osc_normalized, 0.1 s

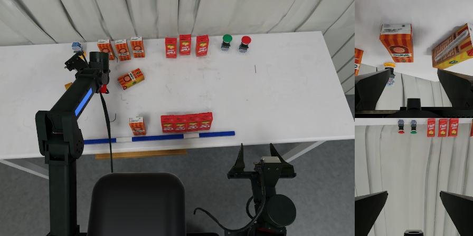R 253 -269 261, 100 -1 -8, 1 100 0, 79. L 602 301 77, 46 53 -71, -76 64 -1, 81. Camera 61 -48 927, 39 -1 -92, -2 -100 0

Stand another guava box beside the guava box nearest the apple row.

[0.000, 0.000, 0.000, 0.000, 0.000, 0.000, -0.90, 0.028, -0.009, -0.014, 0.001, -0.004, 0.008, -0.95]
